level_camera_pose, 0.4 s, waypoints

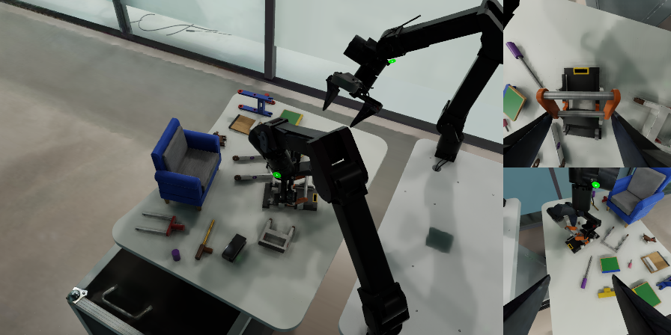R 236 834 932, -56 65 -52, -68 0 73, 94. L 109 966 781, 33 94 11, -13 16 -98, 84. Camera 1024, 0 75 66, 100 0 0
R559708483444565448432500573094 L527741445533594511487516402084

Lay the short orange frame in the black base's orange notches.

R559708483444565448432500574094 L527744445533594511488516402044
